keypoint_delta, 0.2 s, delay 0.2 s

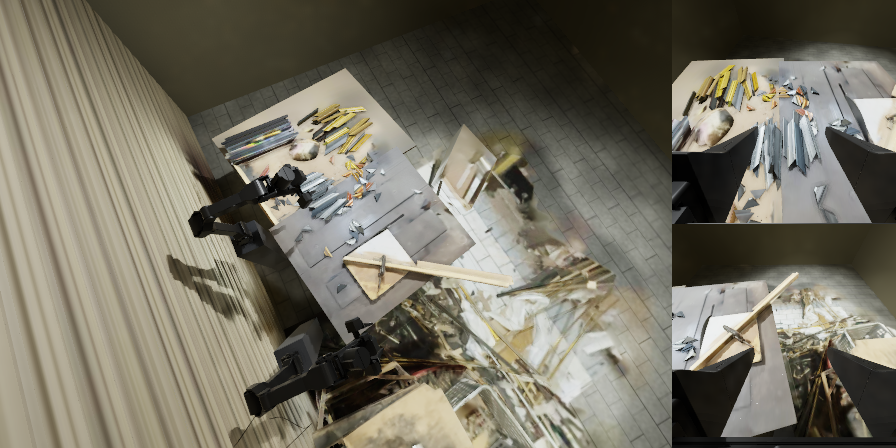R 142 1014 -162, 71 64 29, 40 -2 -92, 86. L -112 1039 427, 65 65 40, 53 -1 -85, 78. Camera 1340, 0 97 24, 100 0 0

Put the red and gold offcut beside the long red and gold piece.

L551569558469512559448515500
